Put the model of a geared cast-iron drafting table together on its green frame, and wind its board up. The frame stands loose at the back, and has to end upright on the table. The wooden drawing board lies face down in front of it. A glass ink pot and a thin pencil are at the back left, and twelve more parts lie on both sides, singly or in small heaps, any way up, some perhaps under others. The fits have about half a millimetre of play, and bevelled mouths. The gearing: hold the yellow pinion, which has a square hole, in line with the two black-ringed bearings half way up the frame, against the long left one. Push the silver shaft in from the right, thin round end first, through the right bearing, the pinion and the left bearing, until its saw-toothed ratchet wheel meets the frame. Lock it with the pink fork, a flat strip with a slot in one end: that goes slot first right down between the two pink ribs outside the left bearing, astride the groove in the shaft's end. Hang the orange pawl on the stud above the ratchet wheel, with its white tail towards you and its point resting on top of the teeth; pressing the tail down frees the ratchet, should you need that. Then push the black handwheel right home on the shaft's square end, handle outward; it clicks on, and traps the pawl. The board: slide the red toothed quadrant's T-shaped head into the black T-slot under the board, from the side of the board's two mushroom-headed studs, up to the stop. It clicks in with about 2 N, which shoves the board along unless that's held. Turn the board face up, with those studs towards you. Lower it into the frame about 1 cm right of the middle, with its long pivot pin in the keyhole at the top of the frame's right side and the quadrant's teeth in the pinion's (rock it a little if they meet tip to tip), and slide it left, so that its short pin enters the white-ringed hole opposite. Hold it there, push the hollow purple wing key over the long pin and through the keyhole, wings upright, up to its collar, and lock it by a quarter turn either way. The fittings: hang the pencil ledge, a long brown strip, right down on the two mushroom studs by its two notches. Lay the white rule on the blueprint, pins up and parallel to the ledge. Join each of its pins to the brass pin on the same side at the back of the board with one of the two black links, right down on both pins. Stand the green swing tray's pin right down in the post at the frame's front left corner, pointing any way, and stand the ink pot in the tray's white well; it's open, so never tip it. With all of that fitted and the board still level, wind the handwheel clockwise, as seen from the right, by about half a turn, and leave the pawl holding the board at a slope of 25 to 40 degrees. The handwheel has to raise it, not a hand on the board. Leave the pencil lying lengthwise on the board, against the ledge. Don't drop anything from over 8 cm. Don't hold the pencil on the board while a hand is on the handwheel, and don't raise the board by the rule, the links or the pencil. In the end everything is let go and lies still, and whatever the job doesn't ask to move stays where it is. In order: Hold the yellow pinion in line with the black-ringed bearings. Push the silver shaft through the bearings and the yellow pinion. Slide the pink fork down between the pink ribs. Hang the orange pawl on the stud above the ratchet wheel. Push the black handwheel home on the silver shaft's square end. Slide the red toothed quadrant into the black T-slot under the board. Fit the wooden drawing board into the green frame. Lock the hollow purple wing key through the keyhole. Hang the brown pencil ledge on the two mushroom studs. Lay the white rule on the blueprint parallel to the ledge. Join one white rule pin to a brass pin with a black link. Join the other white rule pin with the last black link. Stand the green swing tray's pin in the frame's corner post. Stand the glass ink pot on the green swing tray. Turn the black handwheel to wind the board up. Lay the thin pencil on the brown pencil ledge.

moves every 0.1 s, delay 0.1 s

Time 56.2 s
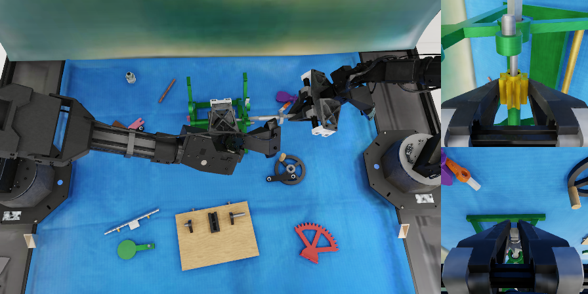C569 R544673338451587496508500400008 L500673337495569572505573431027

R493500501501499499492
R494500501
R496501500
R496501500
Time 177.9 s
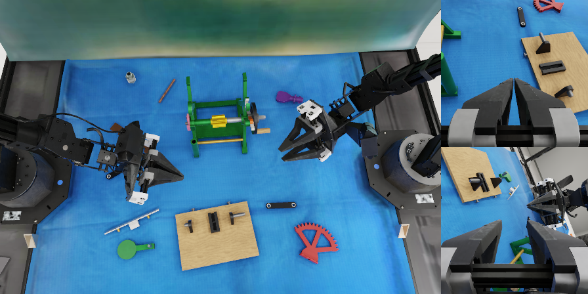C569 R536662306421517441459414531028 L481673296588545486493482402000

R505506477507486498500 L515504475500503512500
R507508474509484498500 L517506473501502515500
R510510468511481498500 L517507465503501519500
R512511468511480498500 L515506462504500520500
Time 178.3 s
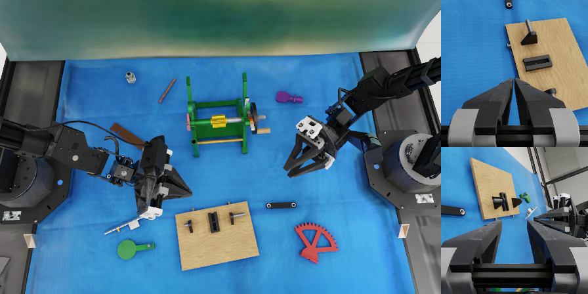C569 R539664296434525429453413513028 L485676287577562483495480402000

R513511471512480498500 L512499462506497519500
R514511473512480499500 L510494464509495518500
R514511476513481500500 L507497465512496514500
R515511478513481500500 L504503466513496510500
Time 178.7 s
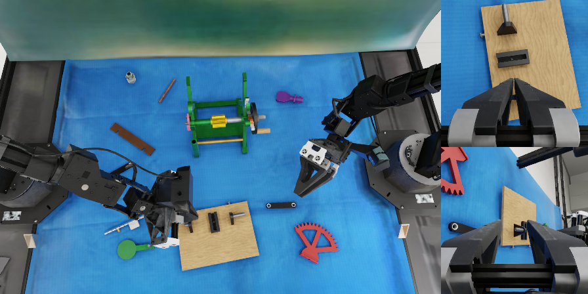C569 R546668286454537419451414489028 L487677274561579493505488401000

R516511481513481501500 L505507475512500503500
R515511482513481501500 L507508482511504499500
R515511485513481502500 L508504493506504498500
R514511486514481503500 L507498497503502498500
